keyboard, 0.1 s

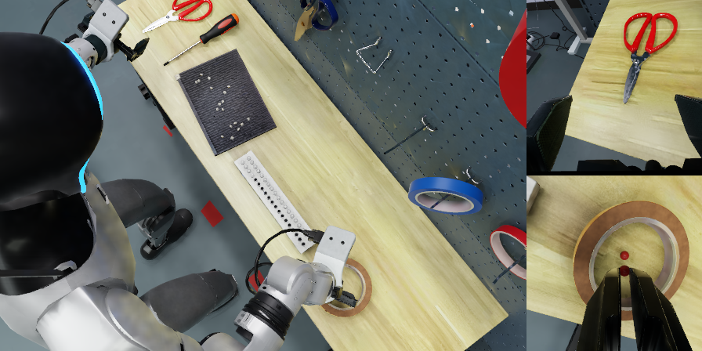R 127 833 45, 35 93 9, 88 -30 -38, 7. L -269 795 538, 37 52 77, 76 31 -57, 82. Camera 873, 0 96 28, 100 0 0

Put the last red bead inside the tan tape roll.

R> x4
